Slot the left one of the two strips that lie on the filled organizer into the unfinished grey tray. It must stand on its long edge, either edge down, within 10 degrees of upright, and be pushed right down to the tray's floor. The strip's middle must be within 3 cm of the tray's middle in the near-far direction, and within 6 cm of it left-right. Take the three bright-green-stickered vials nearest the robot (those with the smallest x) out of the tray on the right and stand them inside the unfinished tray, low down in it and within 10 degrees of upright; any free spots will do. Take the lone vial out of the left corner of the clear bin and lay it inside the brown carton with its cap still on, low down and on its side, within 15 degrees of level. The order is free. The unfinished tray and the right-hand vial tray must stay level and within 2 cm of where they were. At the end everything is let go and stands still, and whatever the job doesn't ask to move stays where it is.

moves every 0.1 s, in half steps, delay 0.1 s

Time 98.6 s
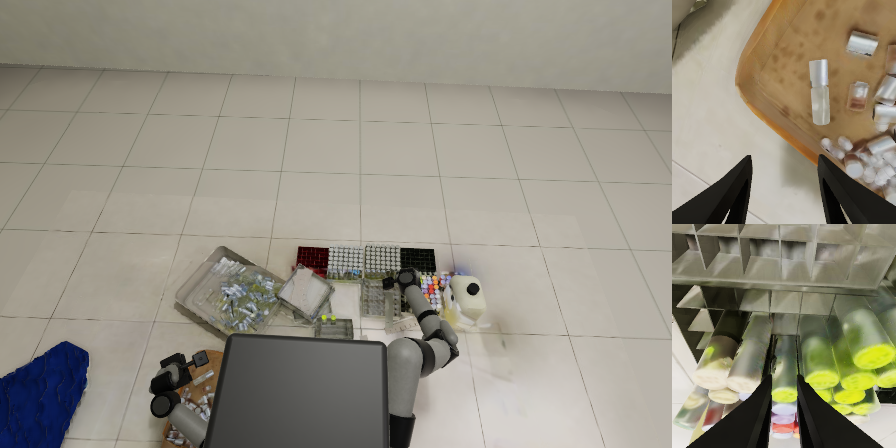C555 R585849411531595500501500600016e577763329 L379839332501596529544525414045e449794263

R500500500500500500505
R500484502
R498470502
R501454504
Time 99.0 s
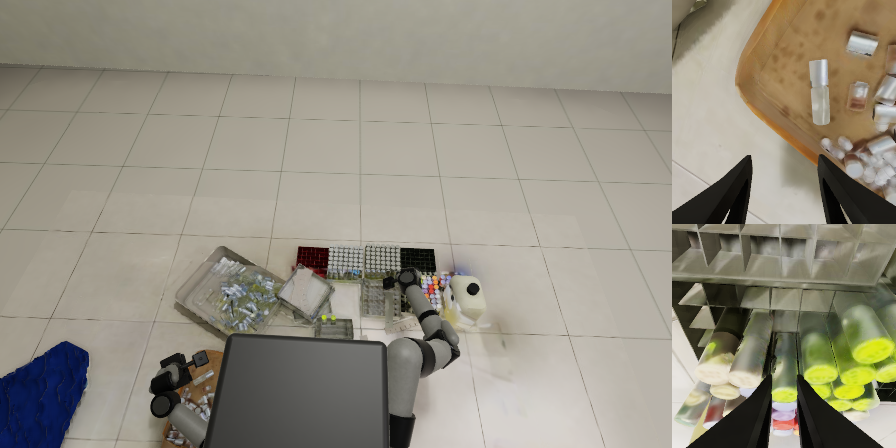C555 R585847411530595500501500600016e579762328 L379839332501596529544525414045e449794263

R501448504
R499438504
R498432502
R498416500
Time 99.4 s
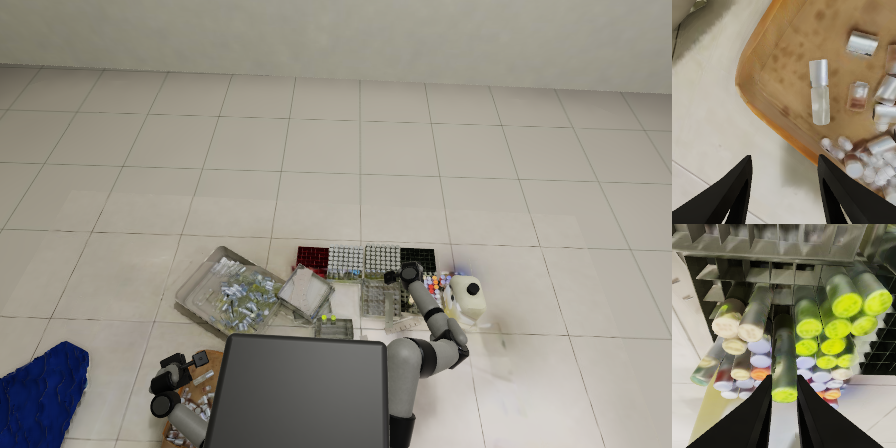C555 R585835412530595500501499600016e584757326 L379839332501596529544525414045e449794263

R499404494
R484430488500486500500
R465464482500470498500e530452484
R447500472498460500500e522464484
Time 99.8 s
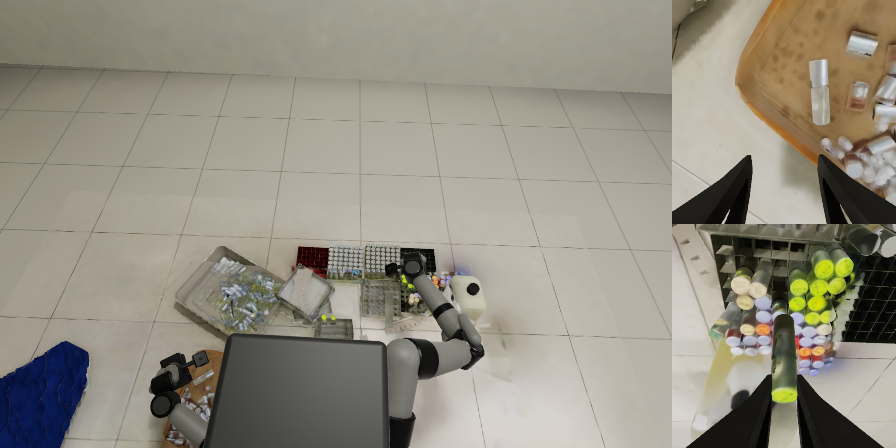C555 R582821410531595504492499600016e590749324 L379839332501596529544525414045e449794263

R441508472500458500500
R445500480502460500500
R443502479502460500500
R440508474500458500500
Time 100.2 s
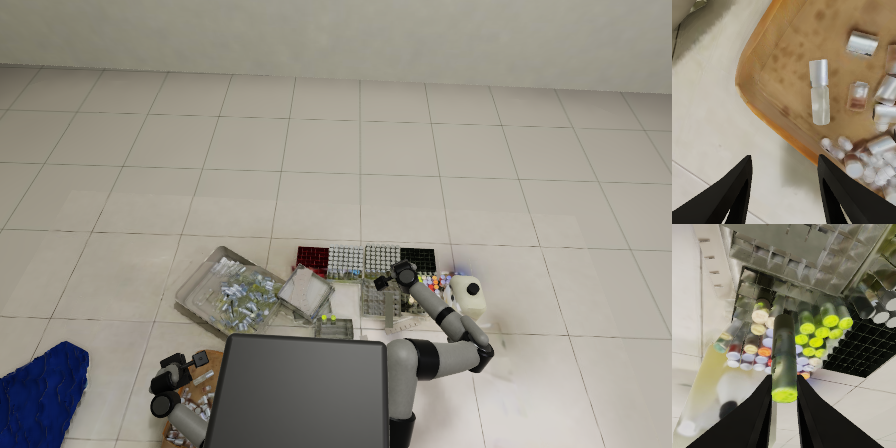C555 R570823404528595511465500594016e593745321 L379839332501596529544525414045e449794263

R440504474500458500500
R440504476502458500500
R439502478502460498500
R439502478502460498500
